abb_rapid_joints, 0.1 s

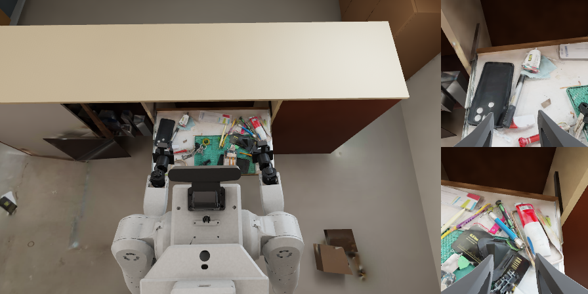R joints 30 -10 -2 126 -4 -32 6, 442 -238 144, 89 11 -45, 15 -99 5, 39. L joints -30 8 0 -127 2 33 2, 441 228 145, 89 -6 -45, -10 -99 -6, 41. Camera 1 -36 1404, 32 -1 -95, -2 -100 0
T_ROB_R: MoveAbsJ [30.3,-10.1,-2.4,126.4,-4.2,-32.1,5.9], vmax, fine, tool0;
T_ROB_R: g_MoveTo 39.3;
T_ROB_L: MoveAbsJ [-30.4,7.6,0.4,-127.1,2.2,32.9,2.1], vmax, fine, tool0;
T_ROB_L: g_MoveTo 40.7;

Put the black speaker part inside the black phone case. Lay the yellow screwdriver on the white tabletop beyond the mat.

T_ROB_R: MoveAbsJ [28.3,-16.7,-0.8,126.8,-3.0,-37.9,10.8], vmax, fine, tool0;
T_ROB_R: g_MoveTo 24.0;
T_ROB_L: MoveAbsJ [-29.6,12.0,-2.7,-128.5,0.7,38.4,5.3], vmax, fine, tool0;
T_ROB_L: g_MoveTo 38.7;
